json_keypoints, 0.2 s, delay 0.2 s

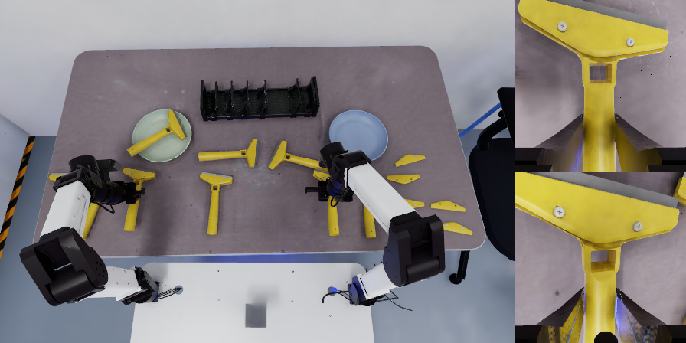R 267 -232 50, -5 -5 -100, -1 -100 5, 24. L 269 366 50, 20 -25 -95, -2 -97 26, 24. Camera 11 -6 964, 35 0 -94, 1 -100 0
{"right": {"points": [273.3, -225.9, 169.4, 267.3, -209.9, 48.6, 266.7, -253.7, 50.8]}, "left": {"points": [244.5, 396.8, 163.8, 268.5, 345.1, 55.9, 269.1, 387.7, 44.7]}}

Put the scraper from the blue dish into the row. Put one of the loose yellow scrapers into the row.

{"right": {"points": [273.5, -226.4, 141.5, 267.0, -222.5, 21.3, 266.8, -242.5, 22.3]}, "left": {"points": [243.5, 398.2, 135.4, 267.5, 358.1, 24.4, 267.8, 377.5, 19.3]}}
